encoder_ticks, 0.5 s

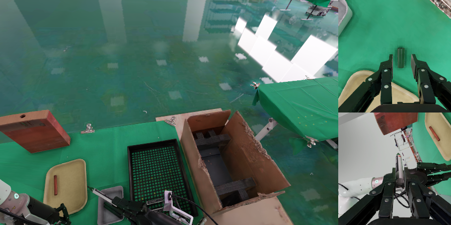R joints 26 -59 -56 57 5 -52 35, 340 50 208, 58 81 -9, -36 15 -92, 13. L joints -89 60 96 -41 77 70 43, 317 262 51, -19 -17 -97, -67 74 0, 29. Camera 221 -57 778, 63 -18 -75, -19 -98 7
2341,1372,1407,2695,2105,1460,2448,13,1034,2730,3144,1586,2926,2842,2541,29

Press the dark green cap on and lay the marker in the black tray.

2297,1349,1528,2711,1972,1475,2011,0,1093,2785,3109,1763,2893,2827,2697,30
